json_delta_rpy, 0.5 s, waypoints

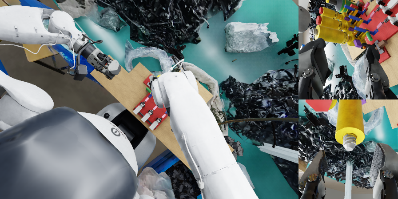R 371 20 364, 19 22 -96, -86 51 -5, 62. L 257 183 343, 4 -93 -37, -53 30 -80, 49. Camera 241 -31 985, 6 6 -100, 69 -73 0

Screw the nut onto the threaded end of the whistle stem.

{"right": {"position": {"x": -2.3, "y": -2.6, "z": 14.9}, "rotation": {"roll": 0.4, "pitch": -0.3, "yaw": -0.1}, "grip": 0.53}, "left": {"position": {"x": 4.0, "y": 57.1, "z": -33.1}, "rotation": {"roll": 14.7, "pitch": 3.2, "yaw": 4.7}}}
